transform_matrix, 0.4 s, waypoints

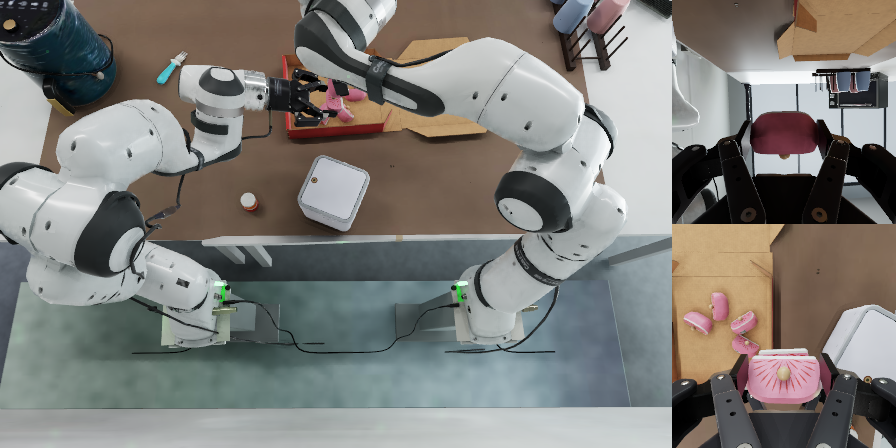R 413 -4 302, -1 -16 -99, -100 -7 2, 63. L 411 18 220, 7 -94 -34, 100 6 3, 64. Camera -156 16 1131, 27 0 -96, -1 -100 0
right matrix: 0.076 -0.997 -0.006 0.413 -0.985 -0.074 -0.158 -0.004 0.157 0.018 -0.987 0.302; gripper: 0.063
left matrix: 0.007 0.998 0.067 0.411 0.338 0.061 -0.939 0.018 -0.941 0.029 -0.336 0.220; gripper: 0.064

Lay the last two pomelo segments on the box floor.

right matrix: 0.073 -0.997 0.015 0.414 -0.982 -0.074 -0.172 -0.011 0.173 -0.002 -0.985 0.312; gripper: 0.023
left matrix: -0.011 0.999 0.053 0.410 0.354 0.054 -0.934 0.021 -0.935 0.008 -0.354 0.214; gripper: 0.024
